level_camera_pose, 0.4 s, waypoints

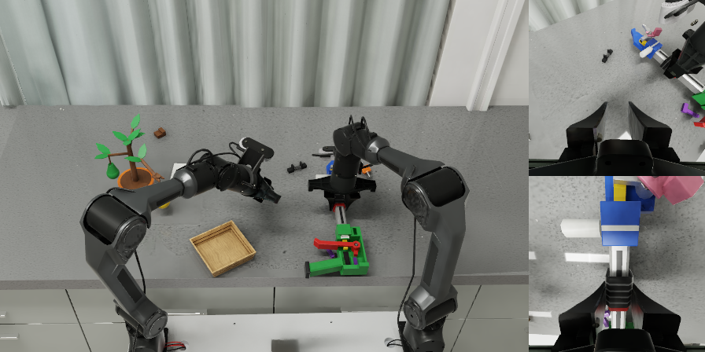R 180 1012 944, -4 100 3, 100 4 3, 30. L -1 960 943, 41 75 52, 78 0 -62, 29. Camera 1065, 0 70 71, 100 0 0
R545753486496600503600504503030 L500740486541575552578500438029

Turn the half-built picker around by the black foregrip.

R543749488493599509585511448000
